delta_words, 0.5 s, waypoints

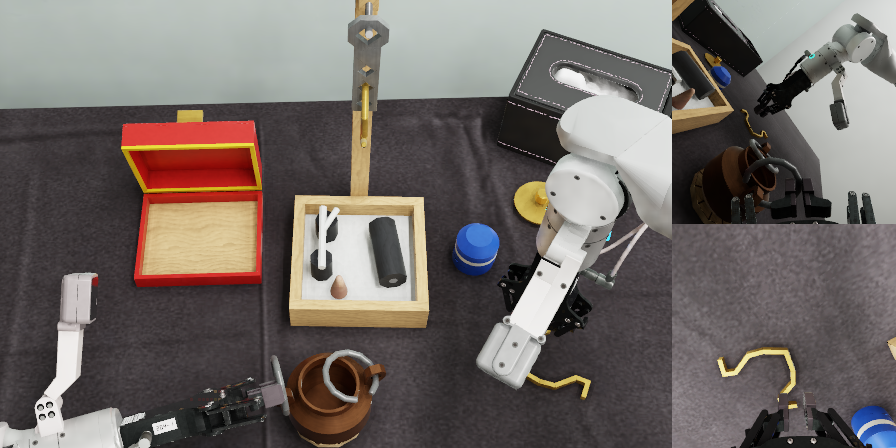R 206 789 403, -2 100 -3, -85 0 53, 15. L -56 722 300, 96 -1 29, 16 -82 -54, 7. Camera 838, 0 83 56, 100 0 0

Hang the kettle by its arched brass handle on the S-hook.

R tipaway 0 close 1 L right 1 down 6 near 6 tipaway 17 tipleft 4 close 7
